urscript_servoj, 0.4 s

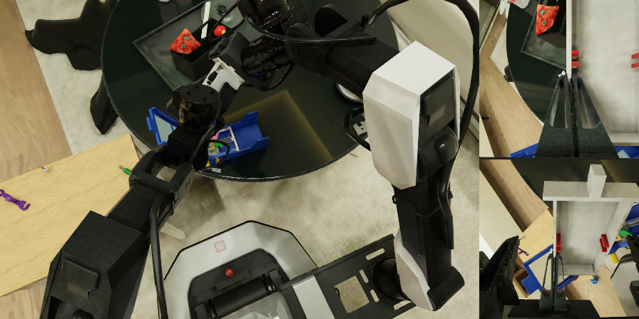R joints 14 130 -117 39 16 65, 506 -158 247, 48 42 -77, -53 -56 -64, 85. L joints -47 146 -120 3 23 33, 495 -84 216, 83 -30 -48, -56 -54 -63, 3. Camera 157 -33 742, 31 -13 -94, -39 -92 0
servoj([0.2442, 2.2776, -2.0388, 0.6759, 0.2844, 1.1276]) # right
rq_move(41) # right
servoj([-0.8160, 2.5534, -2.0872, 0.0451, 0.3962, 0.5805]) # left
rq_move(248) # left

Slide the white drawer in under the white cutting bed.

rq_move(38) # right
servoj([-0.8153, 2.5433, -2.0953, 0.0527, 0.4036, 0.5686]) # left
rq_move(255) # left
